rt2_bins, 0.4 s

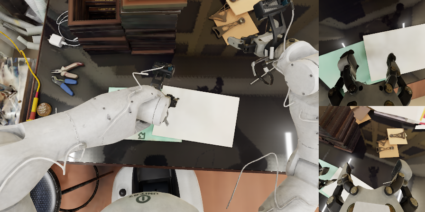R 560 -342 230, 78 23 -58, 27 -96 -2, 120. L 427 -86 47, 31 -25 -92, -41 -91 11, 85. Camera 252 -47 775, 19 -2 -98, -9 -100 0

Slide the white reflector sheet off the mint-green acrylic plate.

0 128 128 128 128 128 128 0 125 120 114 128 128 119 75
